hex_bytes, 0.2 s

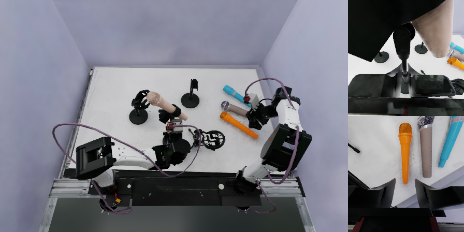R 406 843 456, -37 88 31, 62 -1 79, 57. L -6 779 403, -8 6 99, 100 -1 8, 10. Camera 966, 0 87 50, 100 0 0

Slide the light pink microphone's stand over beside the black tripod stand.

8008008008008008005697EF88B8108097EF80EFFF
